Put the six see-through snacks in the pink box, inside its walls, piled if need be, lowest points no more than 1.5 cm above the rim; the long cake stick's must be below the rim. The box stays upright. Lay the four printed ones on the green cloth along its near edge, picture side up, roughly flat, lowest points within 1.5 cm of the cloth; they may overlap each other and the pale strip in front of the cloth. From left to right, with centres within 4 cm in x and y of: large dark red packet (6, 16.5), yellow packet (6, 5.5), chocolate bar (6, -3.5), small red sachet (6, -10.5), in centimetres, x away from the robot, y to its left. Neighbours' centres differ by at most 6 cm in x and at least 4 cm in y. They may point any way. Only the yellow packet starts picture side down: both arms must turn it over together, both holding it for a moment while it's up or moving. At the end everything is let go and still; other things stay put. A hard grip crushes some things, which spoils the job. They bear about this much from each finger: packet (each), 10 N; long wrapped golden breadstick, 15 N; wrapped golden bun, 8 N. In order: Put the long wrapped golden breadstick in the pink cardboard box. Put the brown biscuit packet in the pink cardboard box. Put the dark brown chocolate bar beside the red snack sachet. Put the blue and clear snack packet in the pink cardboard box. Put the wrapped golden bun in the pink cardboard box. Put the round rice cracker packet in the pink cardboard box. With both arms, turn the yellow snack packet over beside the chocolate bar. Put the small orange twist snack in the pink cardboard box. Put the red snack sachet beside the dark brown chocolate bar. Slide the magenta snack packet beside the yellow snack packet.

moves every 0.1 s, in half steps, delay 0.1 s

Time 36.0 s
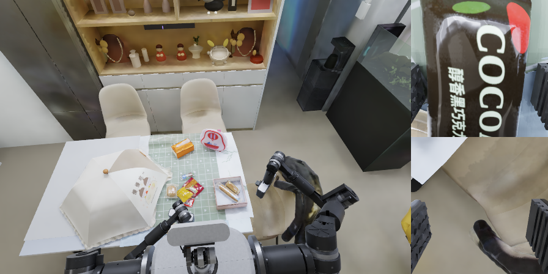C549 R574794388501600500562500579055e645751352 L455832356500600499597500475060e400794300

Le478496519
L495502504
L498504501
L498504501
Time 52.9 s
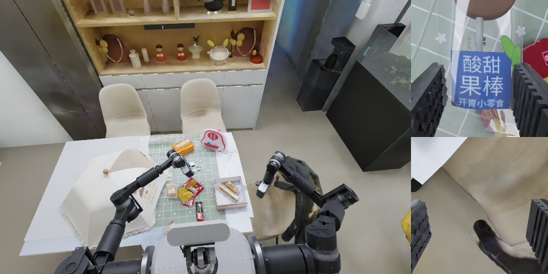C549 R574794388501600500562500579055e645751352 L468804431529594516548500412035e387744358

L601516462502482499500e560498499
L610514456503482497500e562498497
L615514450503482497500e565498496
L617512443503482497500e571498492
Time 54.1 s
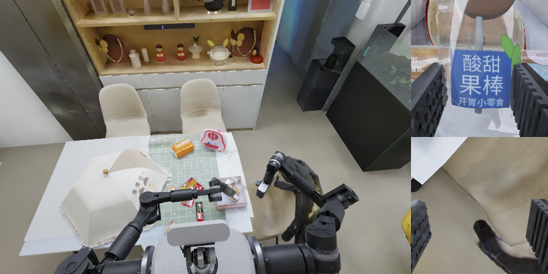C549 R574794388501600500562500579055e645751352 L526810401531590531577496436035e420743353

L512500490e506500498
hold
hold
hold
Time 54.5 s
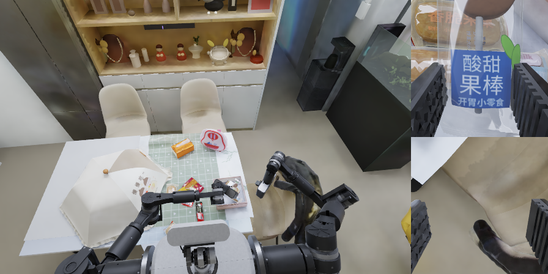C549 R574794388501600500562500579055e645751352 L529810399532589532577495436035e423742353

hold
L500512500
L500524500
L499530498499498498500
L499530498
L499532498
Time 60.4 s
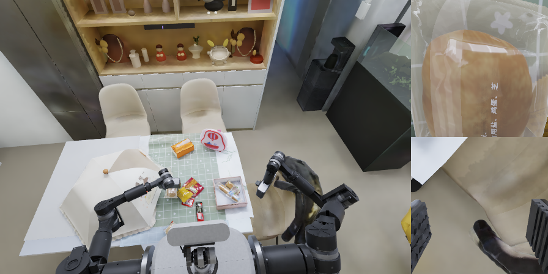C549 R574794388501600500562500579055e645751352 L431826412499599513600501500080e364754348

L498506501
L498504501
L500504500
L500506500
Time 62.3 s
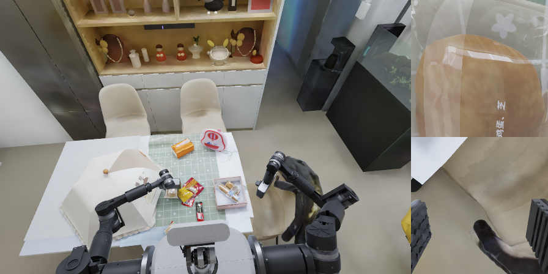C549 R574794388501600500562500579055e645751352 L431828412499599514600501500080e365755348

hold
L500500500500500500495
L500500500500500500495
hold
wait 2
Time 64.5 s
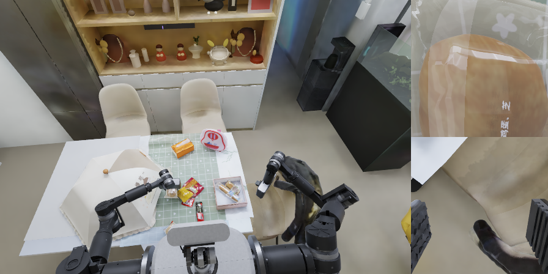C549 R574794388501600500562500579055e645751352 L431828411499599513600501500076e365754348

L512408505
L522412504
L538420501
L554428499
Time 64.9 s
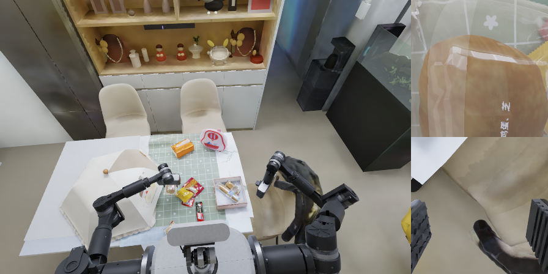C549 R574794388501600500562500579055e645751352 L433811411499599512600501500076e365748352

L537458500
L515486502
hold
hold
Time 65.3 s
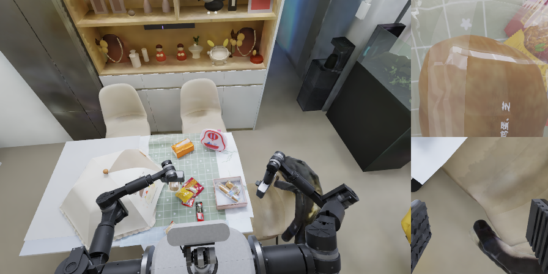C549 R574794388501600500562500579055e645751352 L439804411499599513600501499076e370744355

hold
L525500501501500498500e514496506
L590506501504502493500e553486518
L669508495507502490500e605472530
L727506484509502487500e649458534
L756500470512504484500e672446525
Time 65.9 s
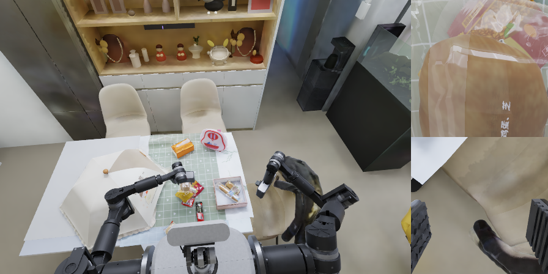C549 R574794388501600500562500579055e645751352 L463805411506598517600494501076e383741358

L752496458514504483500e675442507
L723492452514506485500e660444493
L676488455511506488500e631454485
L609490468508504493500e583470484
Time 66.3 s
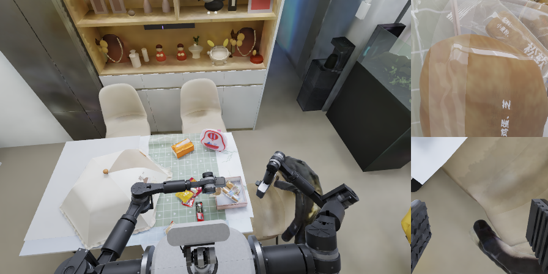C549 R574794388501600500562500579055e645751352 L510805403518595525598482498076e413731360

L546494485e535488492
L509498495
hold
hold
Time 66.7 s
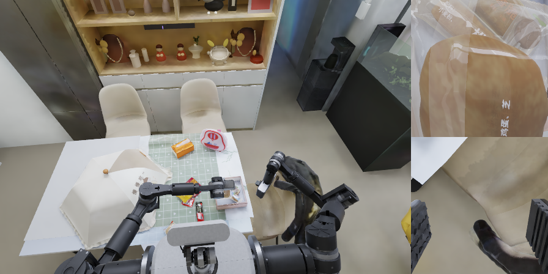C549 R574794388501600500562500579055e645751352 L520804400520594527598480497076e423728359

hold
L501512502
L500524500
L500530500
L499530498
L499530498
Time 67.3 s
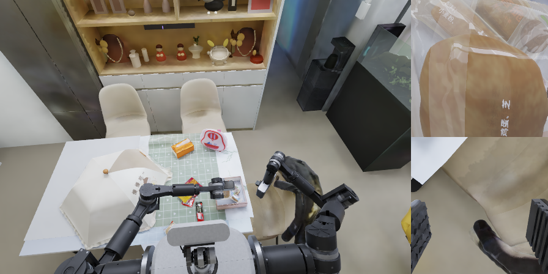C549 R574794388501600500562500579055e645751352 L520808401520594528598480497076e423730358

L499530498
L500530500
L501530498
L499520498
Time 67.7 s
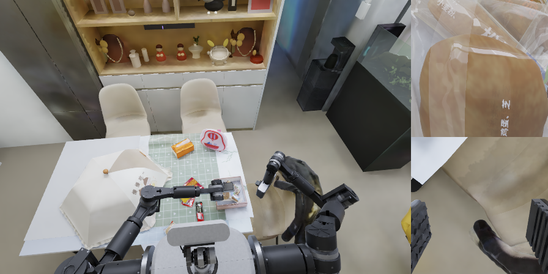C549 R574794388501600500562500579055e645751352 L520814401520594528598480497076e423732357

L499508498498500501514
hold
hold
hold
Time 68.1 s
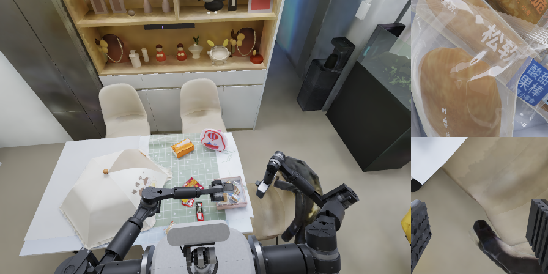C549 R574794388501600500562500579055e645751352 L520816401520594527598480497080e424733356

hold
hold
L493464490
L486430479
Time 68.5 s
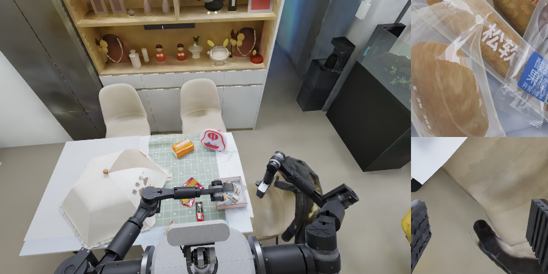C549 R574794388501600500562500579055e645751352 L519815400519594527598481497080e423733357

L483430484
L481448491e473462520
L489474497e485476513
L495490504
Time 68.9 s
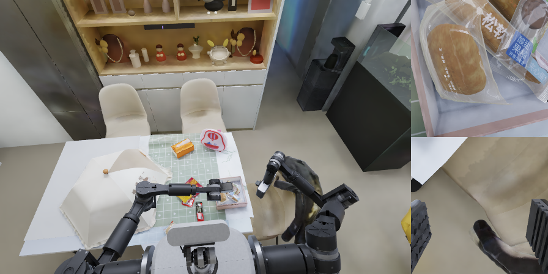C549 R574794388501600500562500579055e645751352 L517803396520594527598480497080e418727360

hold
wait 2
L496504495e499506498
L491512476499500502500e494524493
L484522453495500506500e488550487
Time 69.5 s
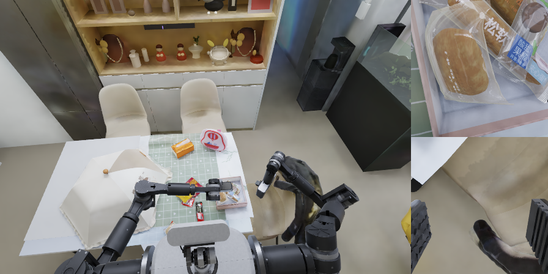C549 R574794388501600500562499579055e645751352 L515803396519594528598481497080e417728360

L478528431493500504500e481576478
L470530417492498502500e472598467
L456528413492494502500e468616453
L444522414494488500500e465626437
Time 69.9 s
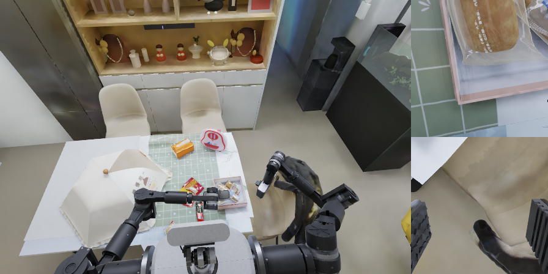C549 R574794388501600500562499579055e645751352 L509807383515596525599485499080e413743355

L431516420494480500500e464630421
L412512426494472500500e464630404
L396510430494466500500e464626390
L377510434494460500500e464616377
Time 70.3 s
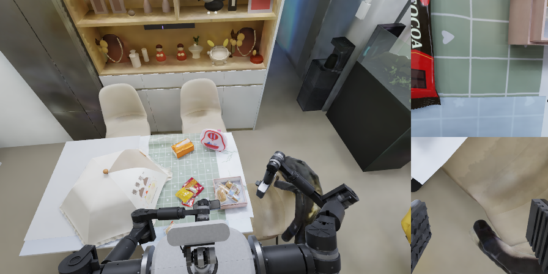C549 R574794388501600500562499579055e645751352 L492809369509596526598487516080e406768338

L360512432492454502500e465604371
L350516429489450505500e468586370
L353518424488450508500e474570374
L365516423488454508500e477554386
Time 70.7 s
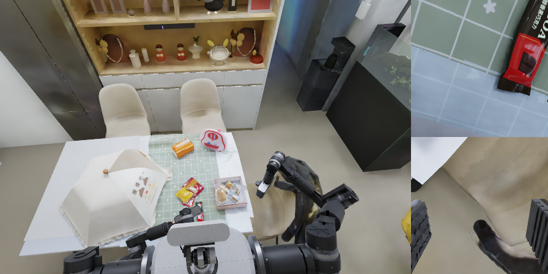C549 R574794388501600500562499579055e645751352 L462810356496597523587492548080e399788314

L383514428490460507500e480540402
L412512440492470507500e485526425
L449508461493484504500e491514455
L481504485496494501500e497506482
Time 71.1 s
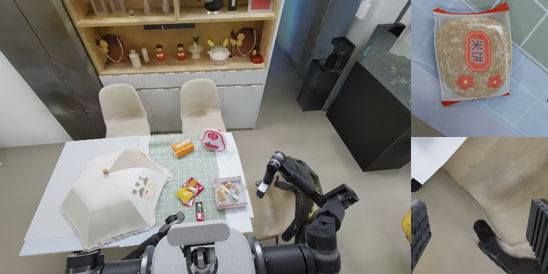C549 R574794388501600500562499579055e645751352 L440812343486598515572500569080e396795297

L497502497
hold
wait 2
L505528503e492504488
L510582507502498501500e475510464
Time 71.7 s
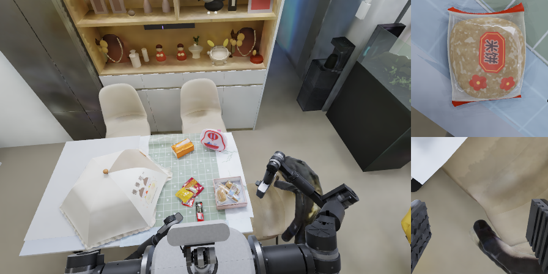C549 R574794388501600500562499579055e645751352 L439813343486598514571500571080e395796294

L507596502e471510458
L496554495e485506475
L497514497
hold
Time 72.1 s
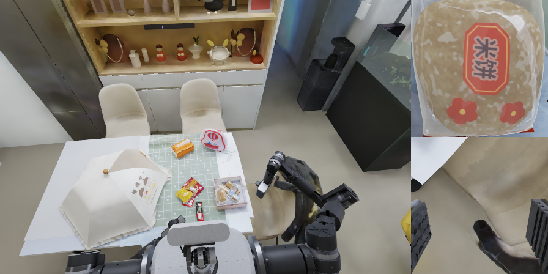C549 R574794388501600500562499579055e645751352 L440826343485598514570500571080e392797289

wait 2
L498502501
L498504501
L500506500
L500506500
L498504501
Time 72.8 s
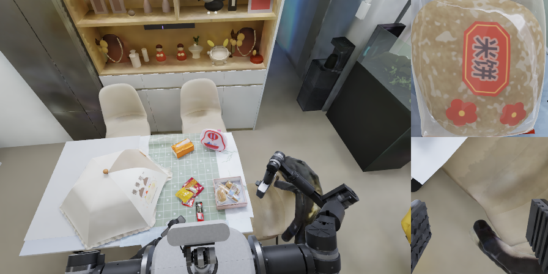C549 R574794388501600500562499579055e645751352 L440827343485598515570500571080e391797288

L498504501e509502487
L498506501e510502485
L501506498
L500504500
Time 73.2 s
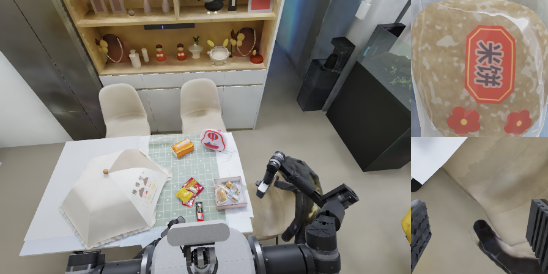C549 R574794388501600500562499579055e645751352 L440828343484598515570501571080e392798286

L500504500
L498504501
L498506501
L501506502
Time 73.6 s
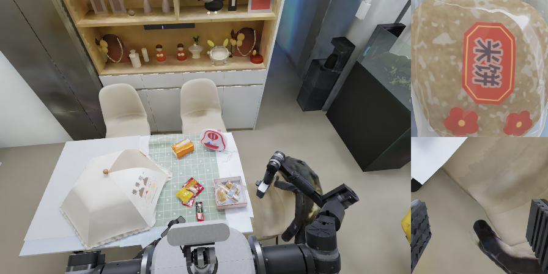C549 R574794388501600500562499579055e645751352 L440828344485598515570500571080e392798286

L498504501e509502489
L498504501e509502487
L501506498
L500504500
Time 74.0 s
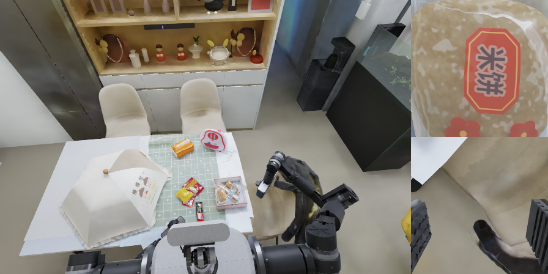C549 R574794388501600500562499579055e645751352 L440830344485598515570500571080e392798284

L500504500
L500504500
L498506501
L498506501501500502500
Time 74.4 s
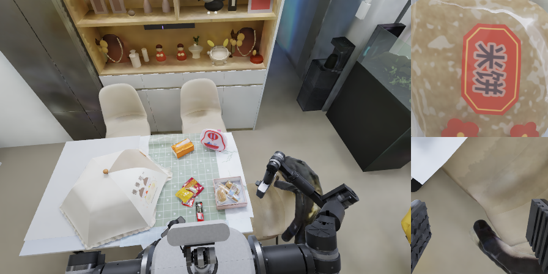C549 R574794388501600500562499579055e645751352 L440830344485598515570500571080e392798284

L498506501
L499506502
Le507502490
Le509502489
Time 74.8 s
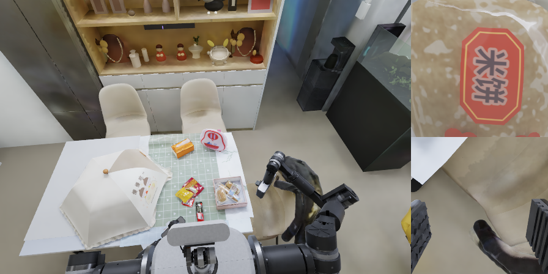C549 R574794388501600500562499579055e645751352 L439831344484598515570501571080e392798284

hold
hold
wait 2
L500500500500500500495
L500500500500500500495
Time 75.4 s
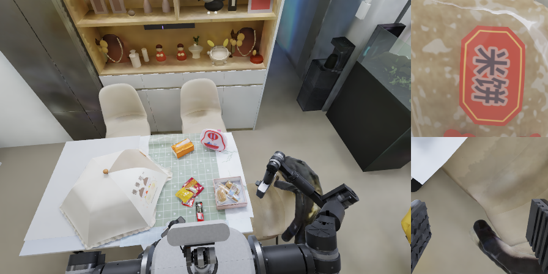C549 R574794388501600500562499579055e645751352 L439832344484598515570501571079e393798282

L500500500500500500495
hold
hold
hold
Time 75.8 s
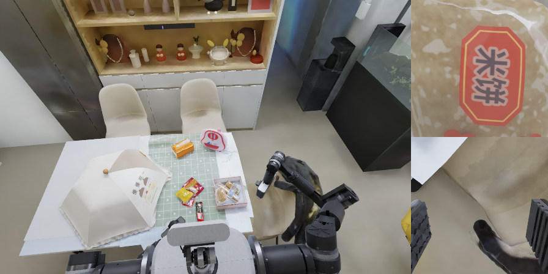C549 R574794388501600500562499579055e645751352 L439832344484598515570501571076e394798283

hold
L500460500
L499420498
L518398511
L529394521
L549398534
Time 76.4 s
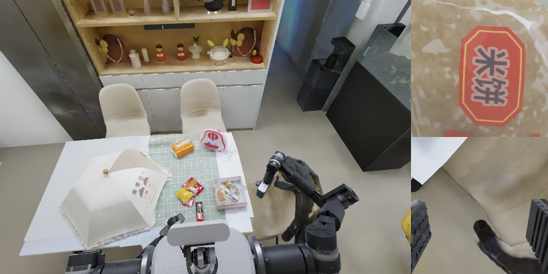C549 R574794388501600500562499579055e645751352 L440817344482598513570503571076e401797289

L563406544
L542444531
L518480511
hold
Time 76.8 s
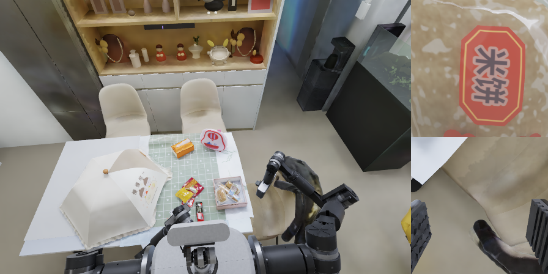C549 R574794388501600500562499579055e645751352 L449802350484598515570501571076e414791301

Le494498508
L503500503500504500500e499498504
L514500513502512499500e504496505
L537500520501522498500e505492517
